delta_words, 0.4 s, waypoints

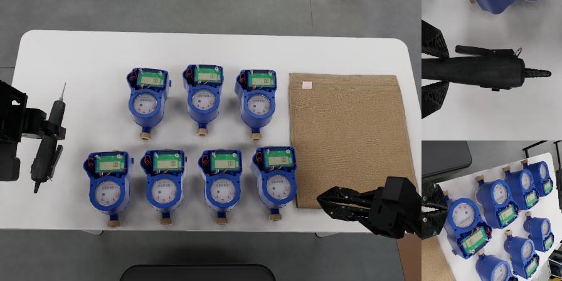R 264 769 133, -64 71 29, 40 -1 92, 0. L -376 862 307, 0 99 14, -100 0 5, 34. Camera 958, 3 94 33, 100 -3 0

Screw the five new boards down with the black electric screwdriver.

R right 0 tipaway 0 L right 4 down 55 away 2 cw 1 close 34
